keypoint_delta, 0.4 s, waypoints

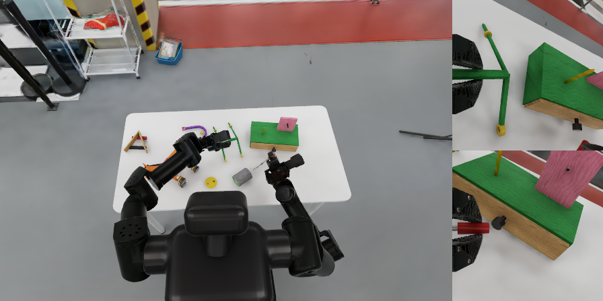R 246 1218 619, 8 69 72, 48 60 -63, 17. L 17 1212 711, 55 69 47, 28 38 -88, 14. Camera 1280, 0 88 47, 100 0 0

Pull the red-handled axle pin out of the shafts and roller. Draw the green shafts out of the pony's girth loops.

R498483496497510491484490514 L500500500507506481495492516
